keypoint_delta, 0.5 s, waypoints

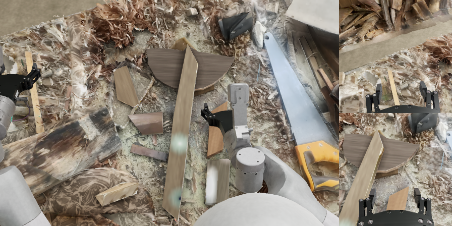R 136 1053 297, -13 65 74, 99 4 14, 71. L -364 938 358, -3 57 82, 100 4 1, 71. Camera 1162, 0 97 26, 100 0 0

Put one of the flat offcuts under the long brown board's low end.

R491519432523536478525528462
